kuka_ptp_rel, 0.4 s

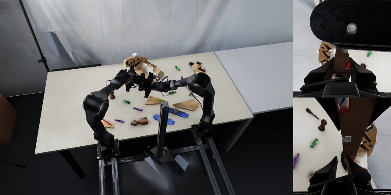R joints 48 103 -54 51 -14 -88, 349 22 142, 71 44 -55, 70 -33 63, 25. L joints -36 85 -62 17 31 67, 344 85 214, 63 -24 -74, -66 34 -67, 36. Camera -560 166 1146, 62 -12 -78, -18 -98 0

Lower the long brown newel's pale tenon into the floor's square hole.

R: PTP_REL {A1 -0.22, A2 -1.42, A3 2.95, A4 -7.28, A5 0.91, A6 6.74}
R: GRIP(23.4)
L: PTP_REL {A1 0.10, A2 -0.06, A3 0.32, A4 0.20, A5 -0.61, A6 -0.03}
L: GRIP(23.0)
